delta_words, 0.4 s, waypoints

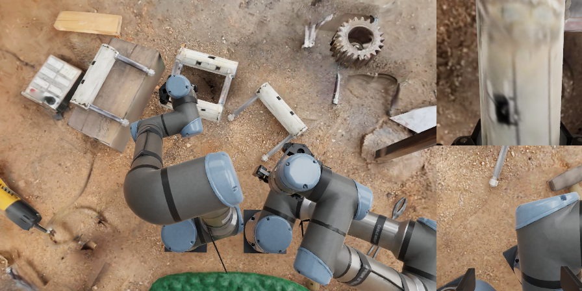R 153 923 82, 0 100 0, 86 0 -50, 88. L -129 1196 428, 4 99 13, 29 -14 95, 71. Camera 1257, -2 98 22, 100 2 0

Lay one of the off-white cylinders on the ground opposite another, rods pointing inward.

R right 0 L down 34 near 2 tipaway 0 close 34
